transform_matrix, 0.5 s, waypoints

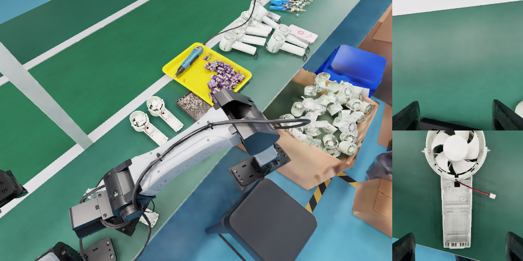R 53 108 94, 20 15 -97, 61 -79 1, 76. L 190 351 173, 17 7 -98, 26 -97 -2, 61. Camera -125 6 698, 44 -24 -87, -48 -88 -1
right matrix: 0.767 0.609 0.202 0.053 0.590 -0.793 0.149 0.108 0.251 0.005 -0.968 0.094; gripper: 0.076
left matrix: 0.952 0.256 0.169 0.190 0.247 -0.966 0.070 0.351 0.181 -0.025 -0.983 0.173; gripper: 0.061

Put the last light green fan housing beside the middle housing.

right matrix: 0.769 0.607 0.201 0.053 0.590 -0.795 0.141 0.108 0.245 0.010 -0.969 0.087
left matrix: 0.952 0.244 0.186 0.189 0.238 -0.970 0.050 0.347 0.193 -0.004 -0.981 0.176; gripper: 0.062
